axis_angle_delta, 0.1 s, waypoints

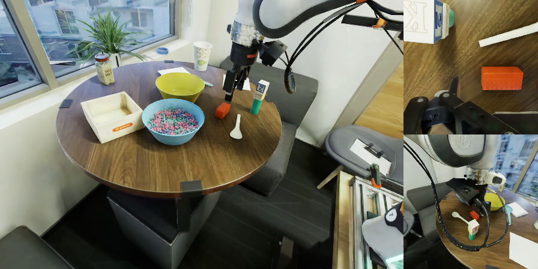R 586 -44 75, 0 -1 -100, 0 100 -1, 88. Camera 407 514 394, 34 -67 -66, -85 -52 10

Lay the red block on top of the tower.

position: 2.2 1.6 -4.1; rotation: 0.66 0.75 0.08 0.7; gripper: 8.8
